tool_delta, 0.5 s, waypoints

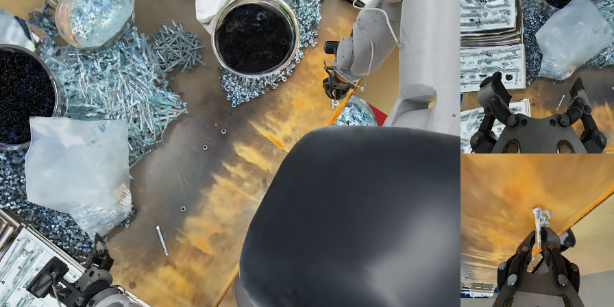R 323 1053 428, 0 100 0, 100 0 -3, 11. L -338 815 -61, -65 58 49, 61 1 79, 121. Camera 1071, 0 98 21, 100 0 0

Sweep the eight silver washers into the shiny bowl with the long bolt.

R502519500500500542494
